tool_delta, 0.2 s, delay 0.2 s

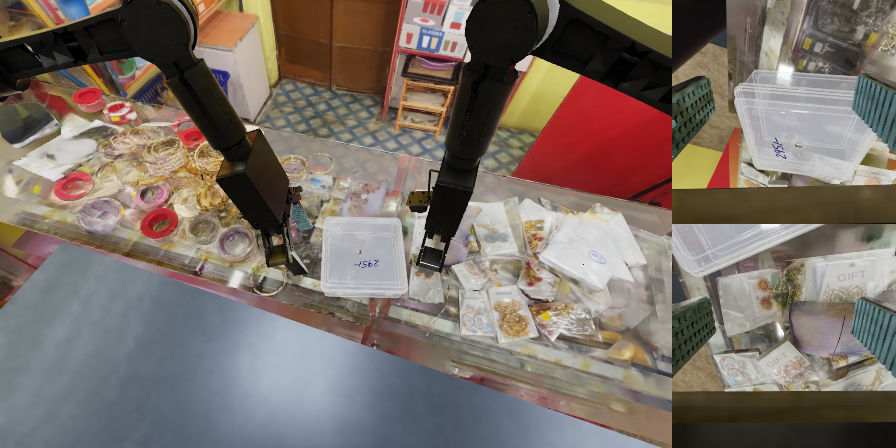R 166 472 258, 9 100 -3, 37 0 93, 84. L -50 475 256, 34 93 -17, 3 17 99, 84. Base. Head 19 57. Camera 556, 1 84 54, 100 -1 0

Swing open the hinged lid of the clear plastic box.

R505497501500501499500 L500500500 B500500500
